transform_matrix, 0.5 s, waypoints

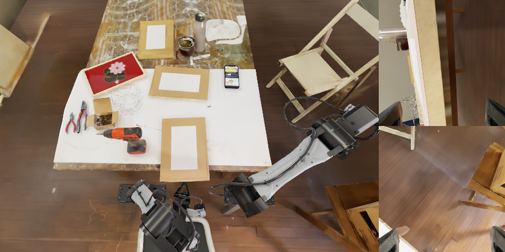R 135 -446 304, 33 -54 -78, -76 -64 11, 78. L 21 44 12, 94 -16 -29, -28 5 -96, 72. Camera -148 2 933, 46 3 -89, 2 -100 -2
right matrix: 0.556 -0.761 0.334 0.135 -0.553 -0.639 -0.535 -0.446 0.621 0.113 -0.776 0.304; gripper: 0.078
left matrix: -0.171 -0.284 0.944 0.021 -0.985 0.046 -0.164 0.044 0.003 -0.958 -0.287 0.012; gripper: 0.072

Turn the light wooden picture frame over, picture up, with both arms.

right matrix: 0.555 -0.761 0.336 0.135 -0.553 -0.640 -0.534 -0.446 0.622 0.111 -0.776 0.304; gripper: 0.079
left matrix: -0.203 0.009 0.979 0.075 -0.979 0.003 -0.203 0.037 -0.005 -1.000 0.009 0.009; gripper: 0.070
